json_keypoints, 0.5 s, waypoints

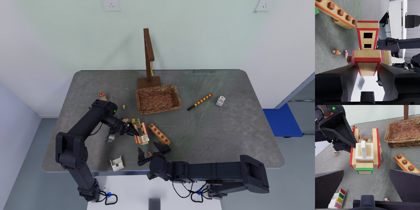R 190 30 170, 78 49 -40, 40 -87 -30, 82. L 248 88 177, -34 -81 -48, -26 -41 87, 31. Camera -92 -8 955, 56 -2 -83, -3 -100 1
{"right": {"points": [97.2, -29.2, 217.6, 170.3, 73.6, 184.9, 210.5, -14.6, 154.8]}, "left": {"points": [288.3, 185.4, 234.9, 241.0, 77.8, 199.7, 254.4, 98.6, 155.1]}}

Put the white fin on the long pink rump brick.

{"right": {"points": [97.2, -29.1, 217.7, 170.1, 73.8, 185.1, 210.3, -14.1, 155.0]}, "left": {"points": [287.6, 184.4, 230.3, 244.2, 82.7, 182.7, 248.5, 91.1, 165.0]}}
